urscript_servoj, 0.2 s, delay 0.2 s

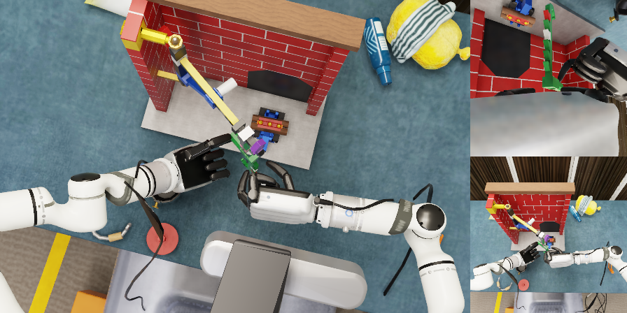R joints 36 -99 70 -61 150 74 -2, 381 -19 222, 74 46 -49, -53 85 0, 33, tips -13 73 129, -12 128 135, -17 90 80, -35 89 75, -54 94 72. L joints -44 -77 -41 -104 -45 22 -18, 433 41 204, 76 -58 30, 24 -19 -95, 14, tips 20 77 128, 23 115 133, 24 86 78, 40 87 71, 58 93 65. Camera 195 -17 1360, 17 4 -98, 21 -98 0
servoj([0.6368, -1.7295, 1.2204, -1.0724, 2.6146, 1.2835, -0.0337]) # right
rq_move(172) # right
set_thumb([-0.013, 0.073, 0.129]) # right
set_index([-0.012, 0.128, 0.135]) # right
set_middle([-0.017, 0.090, 0.080]) # right
set_ring([-0.035, 0.089, 0.075]) # right
set_little([-0.054, 0.094, 0.072]) # right
servoj([-0.7699, -1.3474, -0.7141, -1.8238, -0.7851, 0.3785, -0.3199]) # left
rq_move(221) # left
set_thumb([0.020, 0.077, 0.128]) # left
set_index([0.023, 0.115, 0.133]) # left
set_middle([0.024, 0.086, 0.078]) # left
set_ring([0.040, 0.087, 0.071]) # left
set_little([0.058, 0.093, 0.065]) # left

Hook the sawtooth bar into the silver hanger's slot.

servoj([0.6833, -1.7569, 1.2220, -0.9928, 2.6176, 1.3039, -0.0568]) # right
rq_move(158) # right
set_index([-0.012, 0.127, 0.135]) # right
rq_move(255) # left
set_thumb([0.020, 0.076, 0.128]) # left
